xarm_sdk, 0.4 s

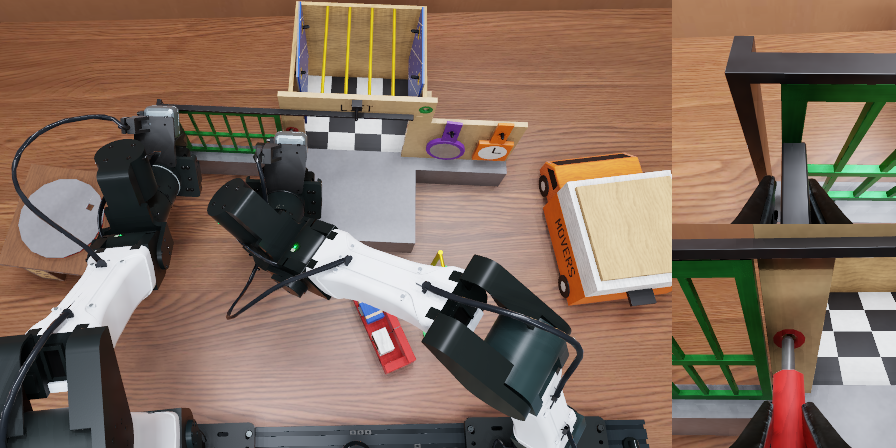R 397 94 132, 90 -5 -44, -6 -100 -1, 14. L 433 262 131, 88 -6 -48, -7 -100 0, 12. Camera 32 31 893, 33 0 -94, -2 -100 0
right.set_servo_cartesian([396.8, 94.2, 131.6, -178.3, -64.0, -4.8])
right.set_gripper_position(130)
left.set_servo_cartesian([432.6, 261.8, 131.4, 179.8, -61.4, -3.6])
left.set_gripper_position(106)

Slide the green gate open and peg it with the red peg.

right.set_servo_cartesian([399.7, 92.5, 128.7, -178.7, -63.9, -4.5])
right.set_gripper_position(0)
left.set_servo_cartesian([433.3, 261.2, 132.9, 179.6, -61.7, -3.7])
left.set_gripper_position(95)
